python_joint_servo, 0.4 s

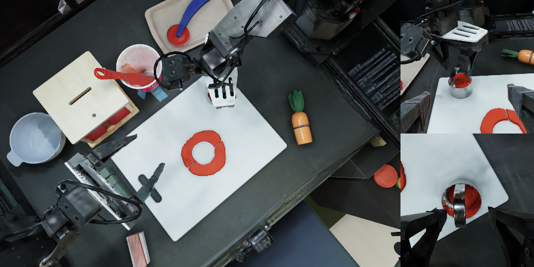R joints -4 4 32 0 55 30, 14 -153 66, 0 -1 -100, 83 -56 0, 50. L joints -16 -11 60 -32 -46 24, -27 65 201, 10 -98 -15, -99 -9 -5, 62. Camera -110 11 693, 10 -9 -99, -63 -78 0
right.servo_j([-0.070, 0.067, 0.553, 0.006, 0.952, 0.531])
right.gripper.move(0.050)
left.servo_j([-0.275, -0.194, 1.045, -0.553, -0.808, 0.412])
left.gripper.move(0.062)

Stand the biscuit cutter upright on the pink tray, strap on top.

right.servo_j([-0.061, 0.069, 0.546, 0.006, 0.956, 0.530])
right.gripper.move(0.008)
